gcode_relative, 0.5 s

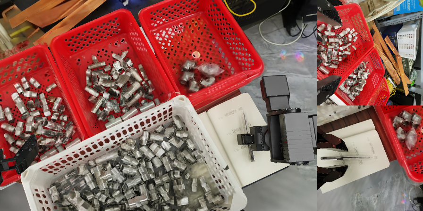R 295 -235 55, 22 -2 -98, -10 -100 0, 9. L 382 322 183, 79 -26 -56, -31 -95 0, 82. Camera 164 31 806, 33 -5 -94, -16 -99 0

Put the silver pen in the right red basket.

T1 G91 G1 X33.4 Y7.8 Z73.1 A0.0 B-0.2 C-0.1 S0.0
